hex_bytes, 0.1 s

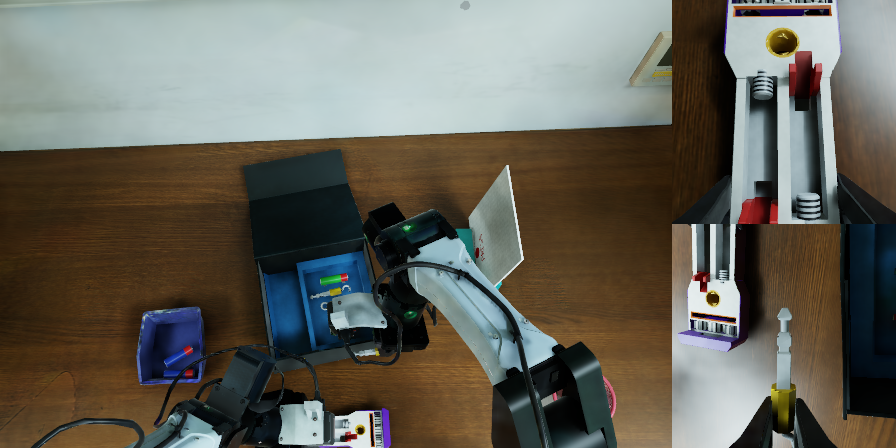R 63 820 228, -17 95 -28, -10 27 96, 10. L -51 921 123, 63 77 1, 2 -1 -100, 44. Camera 941, -1 88 47, 100 1 0

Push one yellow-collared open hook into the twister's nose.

78A79386A854802832FFF800800800800800800B59
